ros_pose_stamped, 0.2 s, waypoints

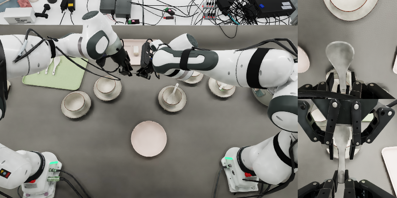R 445 16 216, 5 61 -79, 100 -8 0, 16. L 449 63 224, -15 -36 -92, 99 -7 -13, 36. Camera -52 2 1039, 39 -4 -92, -3 -100 3
right_pose: {position: {x: 0.4448, y: 0.0164, z: 0.2156}, orientation: {x: -0.695, y: -0.641, z: -0.241, w: 0.220}}
right_gripper: {position: 0.0159}
left_pose: {position: {x: 0.4490, y: 0.0626, z: 0.2242}, orientation: {x: 0.707, y: 0.678, z: -0.182, w: 0.082}}
left_gripper: {position: 0.0364}

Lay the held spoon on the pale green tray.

right_gripper: {position: 0.0000}
left_pose: {position: {x: 0.4489, y: 0.0625, z: 0.2243}, orientation: {x: 0.707, y: 0.678, z: -0.182, w: 0.083}}
left_gripper: {position: 0.0322}
